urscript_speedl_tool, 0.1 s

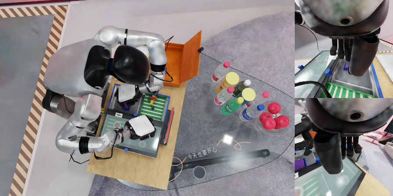R -14 1163 171, 3 100 -6, 81 1 58, 32, tips 6 89 208, -10 170 199, -14 78 131, -32 79 122, -52 87 116. L -93 1214 324, 3 99 16, 100 -3 -6, 43, tips -55 -88 193, -71 -180 185, -50 -79 119, -66 -79 108, -83 -83 96. Camera 1457, 0 96 27, 100 0 0

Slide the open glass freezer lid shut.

speedl(in_tool([-0.014, -0.124, 0.013, -0.24, 0.38, 0.46]), a=5) # right
rq_move(166) # right
set_thumb([0.000, 0.000, 0.000]) # right
set_index([0.000, 0.000, 0.000]) # right
set_middle([0.000, 0.000, 0.000]) # right
set_ring([0.000, 0.000, 0.000]) # right
set_little([0.000, 0.000, 0.000]) # right
speedl(in_tool([-0.049, 0.004, -0.028, 0.02, -0.11, -0.68]), a=5) # left
rq_move(132) # left
set_thumb([0.000, 0.000, 0.000]) # left
set_index([0.000, 0.000, 0.000]) # left
set_middle([0.000, 0.000, 0.000]) # left
set_ring([0.000, 0.000, 0.000]) # left
set_little([0.000, 0.000, 0.000]) # left
